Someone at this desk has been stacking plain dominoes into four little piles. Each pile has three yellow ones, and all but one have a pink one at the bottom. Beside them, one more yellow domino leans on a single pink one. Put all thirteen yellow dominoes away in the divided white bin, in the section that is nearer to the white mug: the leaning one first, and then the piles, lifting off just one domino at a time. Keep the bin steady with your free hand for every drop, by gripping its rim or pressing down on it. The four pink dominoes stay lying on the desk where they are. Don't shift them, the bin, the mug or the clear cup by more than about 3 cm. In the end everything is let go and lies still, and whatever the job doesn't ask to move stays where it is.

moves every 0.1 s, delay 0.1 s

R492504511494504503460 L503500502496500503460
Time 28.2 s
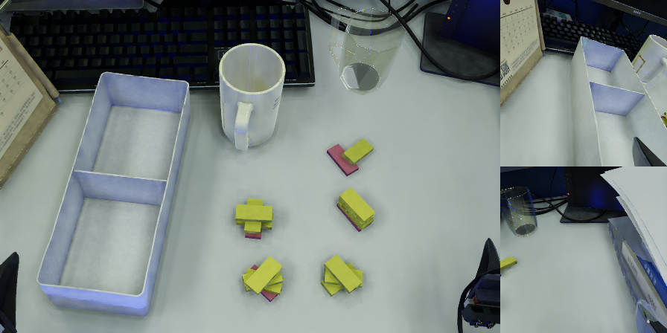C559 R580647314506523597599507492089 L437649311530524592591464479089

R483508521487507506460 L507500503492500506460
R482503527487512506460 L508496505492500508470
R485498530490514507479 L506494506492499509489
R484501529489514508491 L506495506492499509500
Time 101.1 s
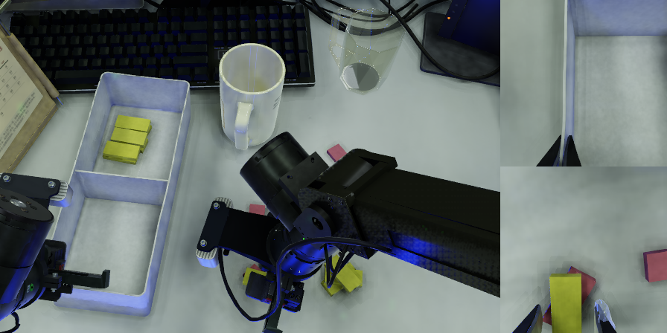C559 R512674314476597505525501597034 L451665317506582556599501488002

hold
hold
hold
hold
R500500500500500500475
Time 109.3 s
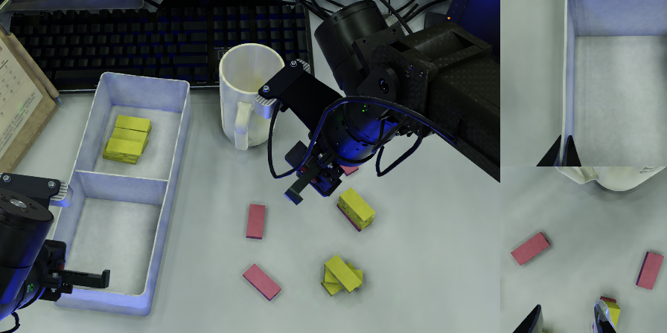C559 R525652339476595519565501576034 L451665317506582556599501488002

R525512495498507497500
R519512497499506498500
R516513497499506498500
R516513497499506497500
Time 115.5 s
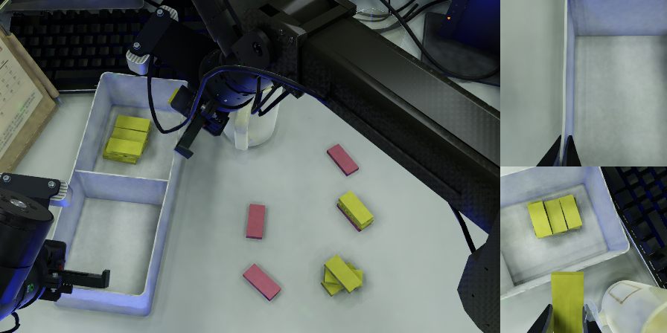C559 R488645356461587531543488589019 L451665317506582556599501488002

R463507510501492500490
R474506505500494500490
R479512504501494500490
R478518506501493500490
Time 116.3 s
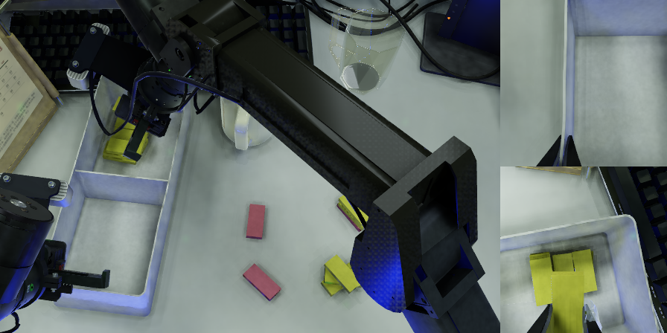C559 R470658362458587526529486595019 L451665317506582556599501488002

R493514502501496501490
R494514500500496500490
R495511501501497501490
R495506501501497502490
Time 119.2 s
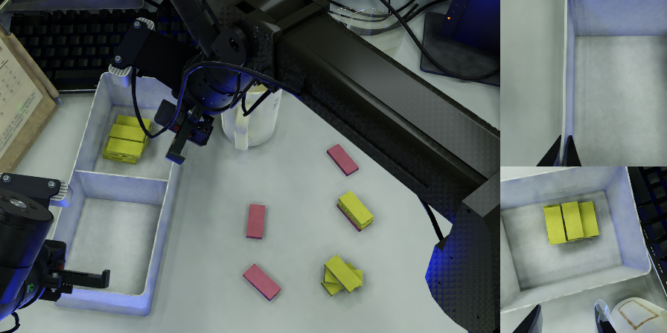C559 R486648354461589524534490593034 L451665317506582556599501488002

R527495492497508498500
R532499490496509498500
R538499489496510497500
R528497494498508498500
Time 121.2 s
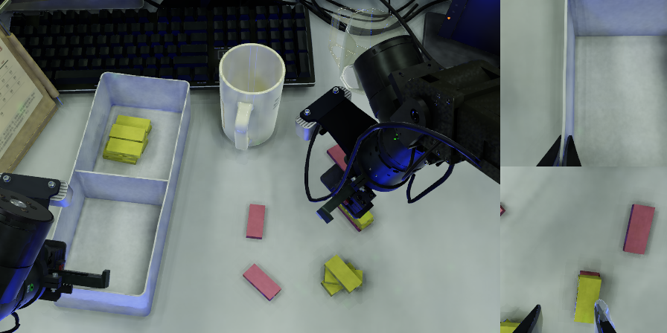C559 R537662338482597519573501568034 L451665317506582556599501488002

R512515498499505498500
R508511499499504498500
R505510500499502498500
R503510501
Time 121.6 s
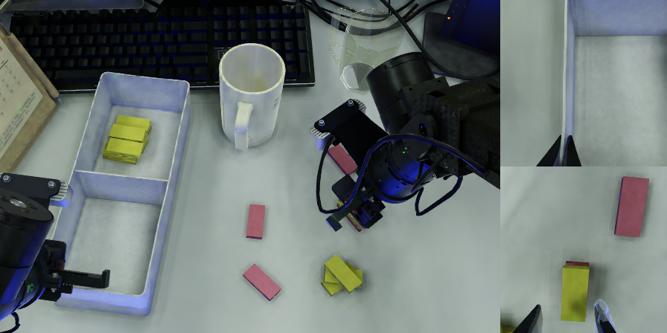C559 R540667337483597519577501564034 L451665317506582556599501488002

R503512500
R503512499
R502510500
R502509500
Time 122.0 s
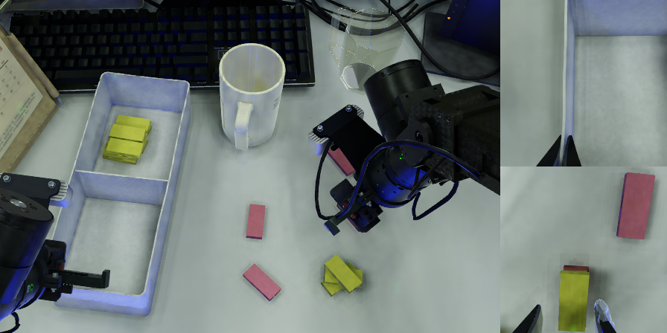C559 R540670337484597518577501564034 L451665317506582556599501488002

R503509500
R503508499
R503505499
R502504500
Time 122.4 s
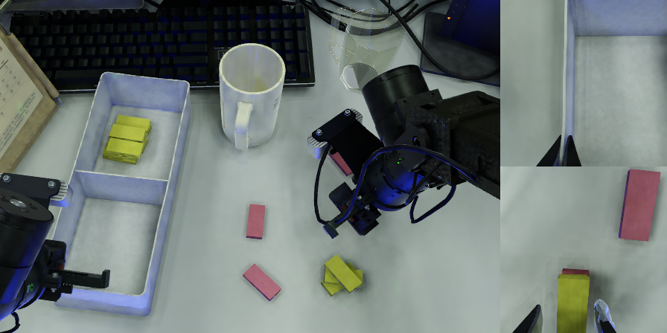C559 R540671337484597519577501564034 L451665317506582556599501488002

R502504499
R503503499
R503503499
R502503499
R501502499
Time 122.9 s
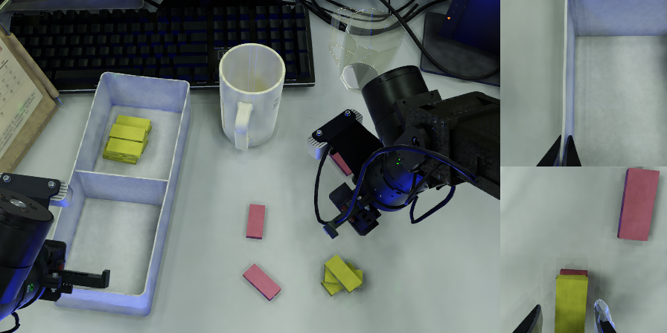C559 R540672337484597519577500564034 L451665317506582556599501488002

hold
hold
hold
R500500500500501500476
R500500500500501500476
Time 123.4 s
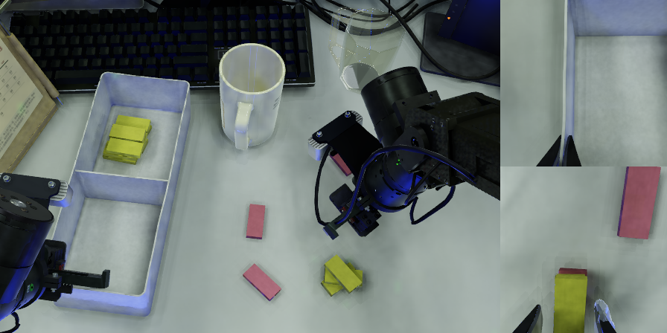C559 R541672337485597518577500564029 L451665317506582556599501488002

R500500500500500500486
R500500500500500500491
R500500500500500500491
R500500500500500500491
R499485501503497502490
R497470501505493503490
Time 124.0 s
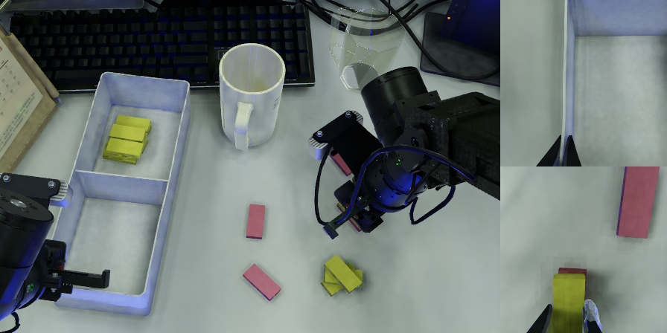C559 R541672337485597518577500564019 L451665317506582556599501488002

R488454505507491505490
R480447509508490505490
R470452512507491505490
R461458513506490505490
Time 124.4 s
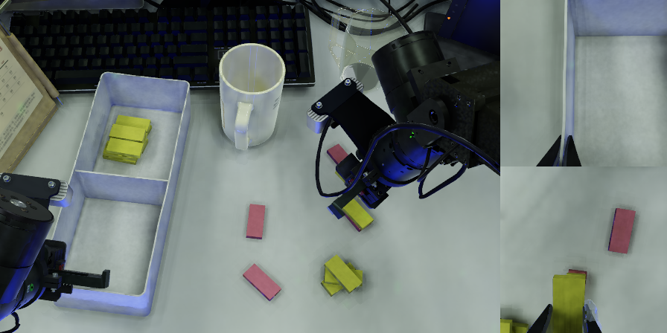C559 R536656340479594525571497570019 L451665317506582556599501488002

R460472513505492504490
R463483512504493503490
R466487512503494503490
R466489515504495503490
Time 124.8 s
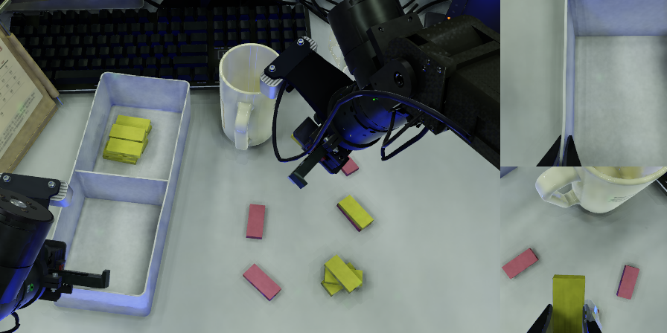C559 R522647345472592528563495577019 L451665317506582556599501488002

R464491515504495503490
R463493515504495503490
R464494516504495503490
R464495517504495503490
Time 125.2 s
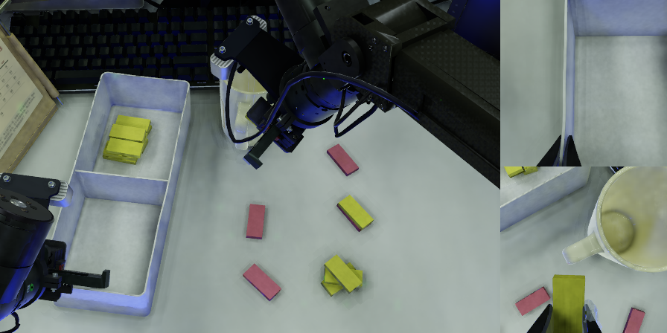C559 R509644351467590530558494581019 L451665317506582556599501488002

R464496516504494503490
R463498515504494503490
R463499515504494502490
R463500514503494502490
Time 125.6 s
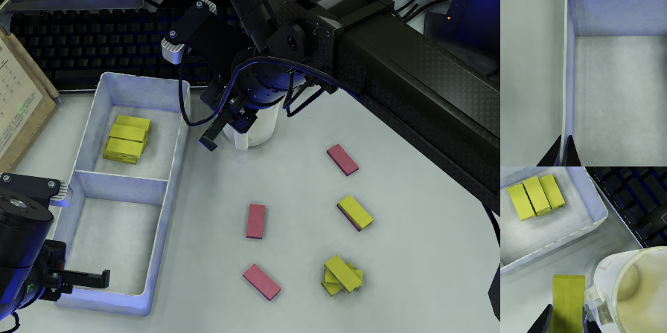C559 R496645357463587531553492585019 L451665317506582556599501488002

R464503514503494502490
R465506514503494502490
R465507513503494502490
R467513511503493502490
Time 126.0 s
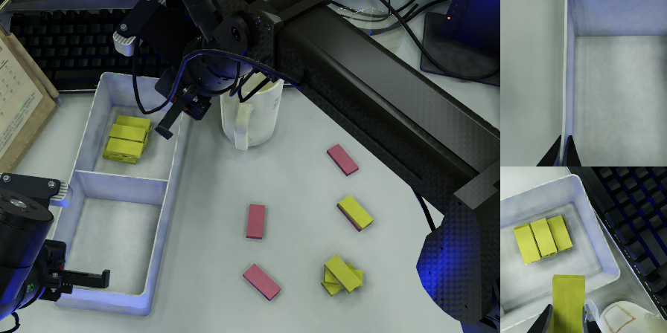C559 R482648363459586531547490588019 L451665317506582556599501488002

R469517510503493502490
R472517510502494502490
R480509507502496502490
R488509503502496502490
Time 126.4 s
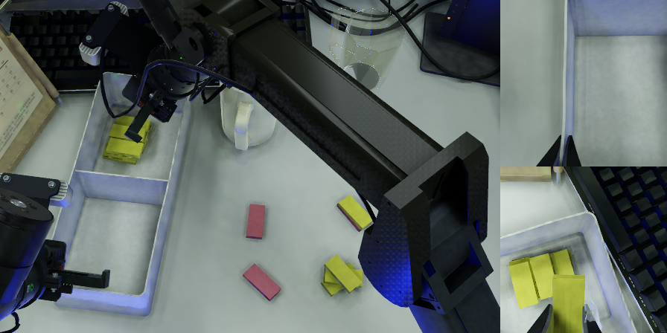C559 R472656367457585530541489590019 L451665317506582556599501488002

R492509502502496502490
R492511503502496503490
R492509503502497503490
R493506503502497502490
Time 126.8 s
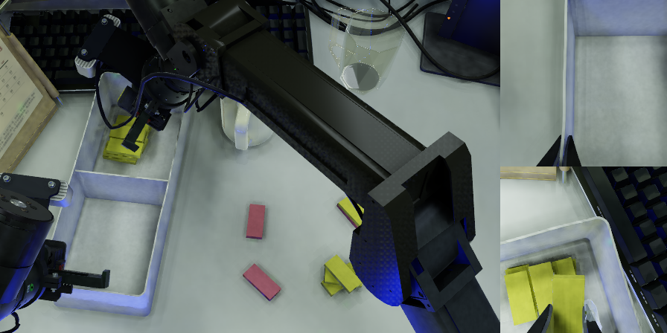C559 R470661367455584529538488592019 L451665317506582556599501488002

R494504503502498502490
R494503502502498502490
R493503502502498503490
R494503502502497502490
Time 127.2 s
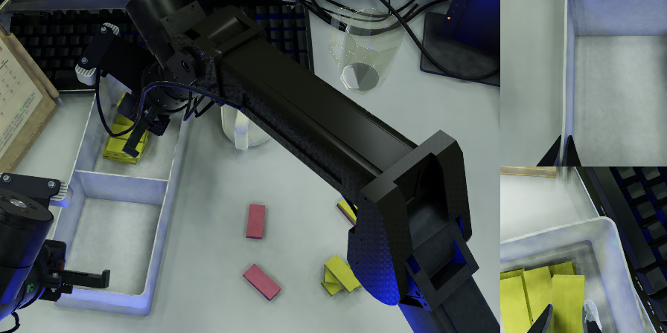C559 R470664368454584529537488592019 L451665317506582556599501488002

R494503501501497502490
R495500501
R495496501
R496494502502499502490
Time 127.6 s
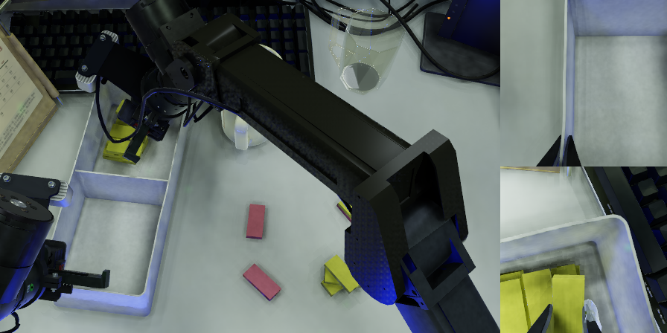C559 R469667368454584528535488593019 L451665317506582556599501488002

R496494502
R496494502
R497495501
R497495501
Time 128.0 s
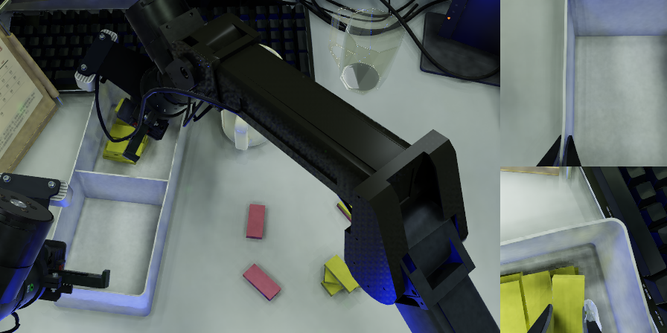C559 R469667368453584529535487593019 L451665317506582556599501488002

R498496500
R498497500
R499497500
R499497500
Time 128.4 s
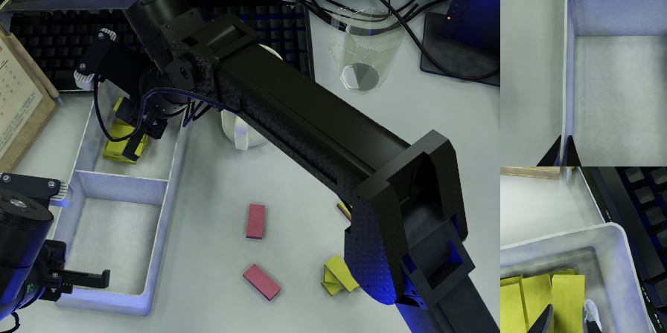C559 R468666368453583529534487593019 L451665317506582556599501488002

hold
hold
R500498500500500500516
R500498500500500500516
R503479499499504500512
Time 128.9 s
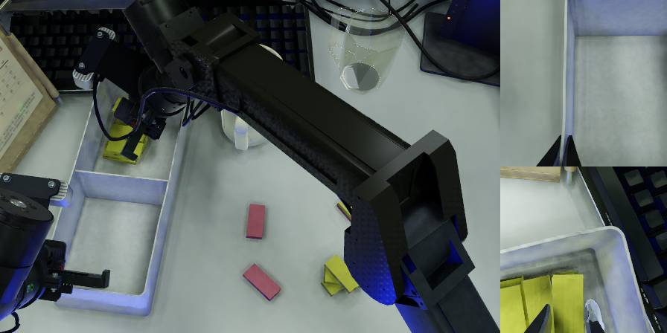C559 R468666368452583529534487593027 L451665317506582556599501488002

R506461497498508500500
R519450493498511500500
R531450487497512500500
R538467487497510499500
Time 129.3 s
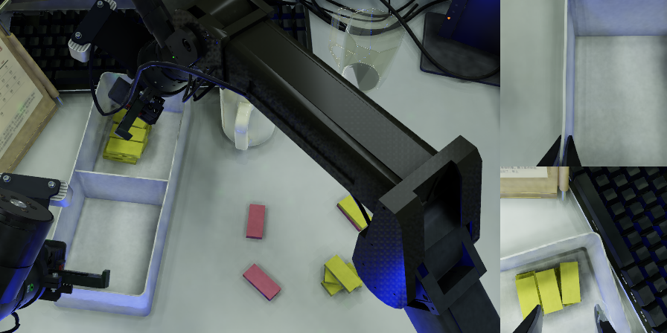C559 R471650366454583532542488590034 L451665317506582556599501488002

R538483487497509499500
R538493489497509498500
R526495494499506499500
R525496494500506499500
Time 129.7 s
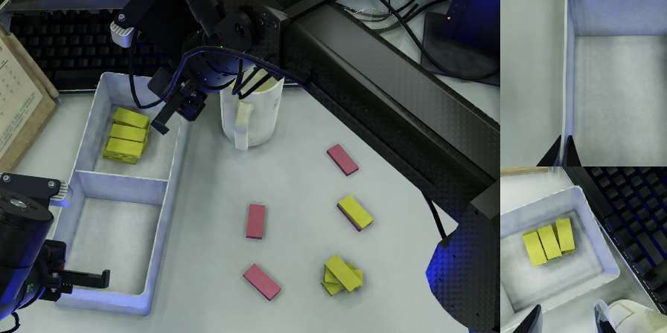C559 R485642361458584533550491586034 L451665317506582556599501488002

R530501490499506499500
R537503488497507498500
R527500494499506499500
R527504493498506499500
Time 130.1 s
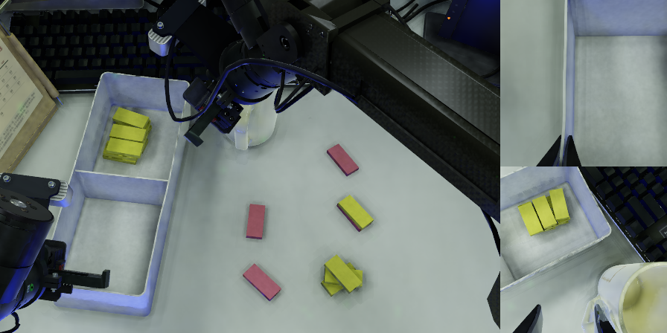C559 R495641356461585534555492583034 L451665317506582556599501488002

R530508489497506498500
R536508487496507498500
R527505493498506498500
R526508492498506498500
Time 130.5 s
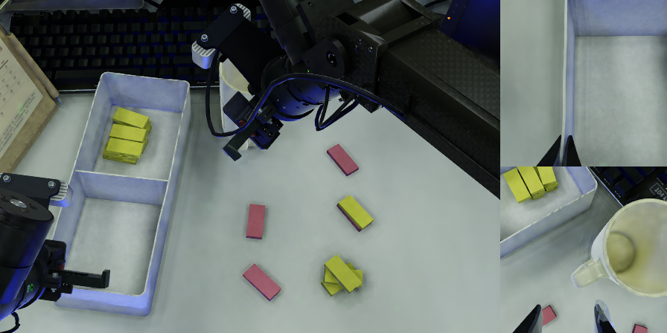C559 R506642351465587534561494579034 L451665317506582556599501488002

R530512489496506497500
R536513487495507497500
R528510491496506497500
R526513490496506497500
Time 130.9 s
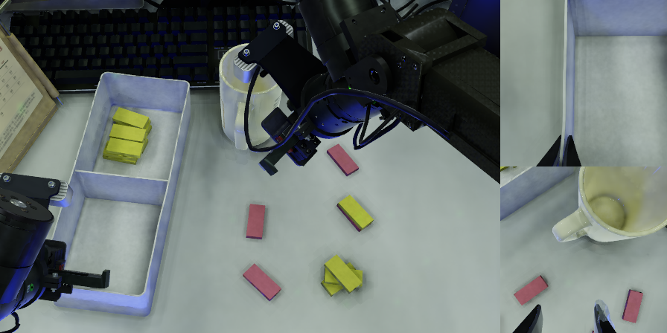C559 R517644347469589533566495575034 L451665317506582556599501488002

R529517488495506497500
R535520487494507496500
R525514491496505497500
R522519491495505497500
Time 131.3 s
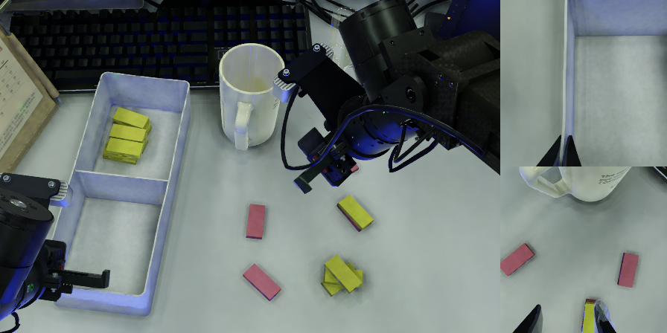C559 R528649343474592530571497570034 L451665317506582556599501488002

R524525490494506496500
R529530489493507496500
R521522493495505497500
R514524496496505497500
